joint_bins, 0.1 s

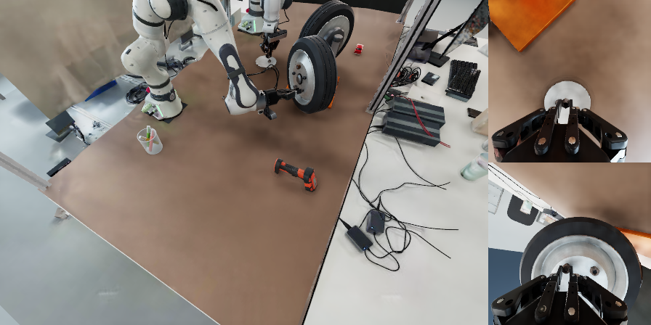R joints 7 28 5 -131 144 107 -18, 626 -245 171, 69 73 2, -64 62 -46, 20. L joints -55 12 -1 -138 2 149 -24, 293 128 72, 0 0 -100, -51 -86 0, 21. Camera 853 -1130 863, -29 48 -83, 87 50 -2

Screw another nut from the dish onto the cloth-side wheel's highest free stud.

124 128 132 128 127 129 159 0 128 128 128 128 128 128 128 1
